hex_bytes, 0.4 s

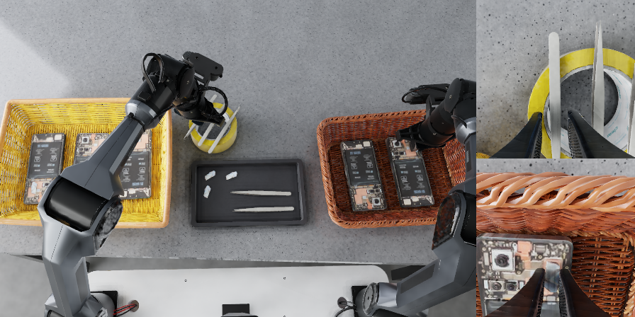R 409 825 347, 0 100 2, 100 0 8, 11. L -78 797 405, 11 98 18, 86 0 -51, 20. Camera 861, 1 94 35, 100 -1 0

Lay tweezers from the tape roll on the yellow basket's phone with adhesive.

7FB8017FC80A801801F178008048098027F5801C9B
